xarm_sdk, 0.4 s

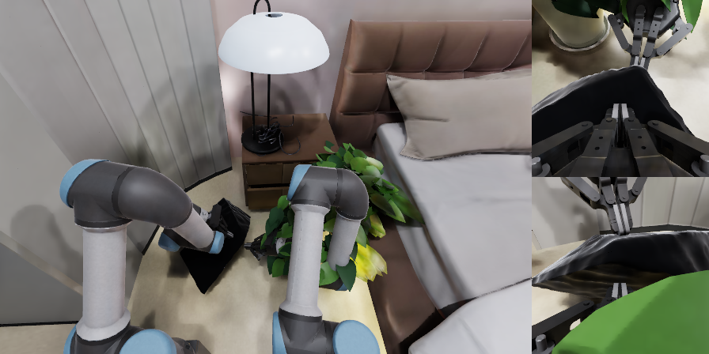R 437 27 149, 28 86 -43, 94 -33 -5, 1. L 470 110 196, -2 -61 -79, -100 6 -2, 1. Camera -105 -23 1187, 68 -3 -73, -4 -100 0
right.set_servo_cartesian([437.2, 26.6, 149.1, -173.0, -64.5, 64.4])
right.set_gripper_position(12)
left.set_servo_cartesian([470.2, 110.0, 195.6, -178.8, -37.8, -94.0])
left.set_gripper_position(13)

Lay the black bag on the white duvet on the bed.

right.set_servo_cartesian([423.6, 2.0, 128.7, -177.3, -65.0, 68.3])
right.set_gripper_position(4)
left.set_servo_cartesian([451.9, 81.9, 180.4, -179.3, -38.5, -94.3])
left.set_gripper_position(2)
